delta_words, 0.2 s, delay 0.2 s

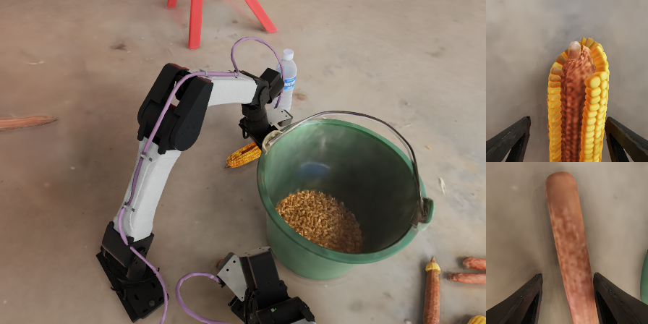R 21 705 202, -17 88 45, 65 -24 72, 47. L 63 693 620, 20 97 15, 55 2 -84, 71. Camera 725, 0 79 62, 100 -1 0

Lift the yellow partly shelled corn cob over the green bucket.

R right 1 down 2 away 5 tipaway 1 cw 1 close 1 L down 8 near 7 tipnear 1 close 1
